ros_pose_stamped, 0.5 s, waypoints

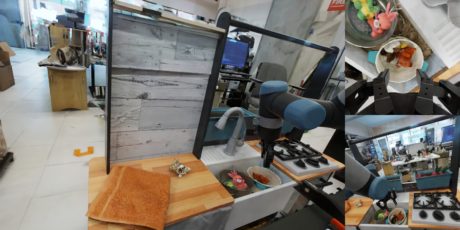R 622 -107 161, -7 -28 -96, 77 -63 12, 47. Camera 268 480 504, 84 -39 -37, -36 -92 15
pose: {position: {x: 0.6220, y: -0.1075, z: 0.1607}, orientation: {x: 0.897, y: 0.418, z: -0.090, w: 0.111}}
gripper: {position: 0.0475}

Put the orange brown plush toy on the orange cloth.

pose: {position: {x: 0.6149, y: -0.1418, z: 0.0641}, orientation: {x: 0.898, y: 0.416, z: -0.091, w: 0.111}}
gripper: {position: 0.0476}
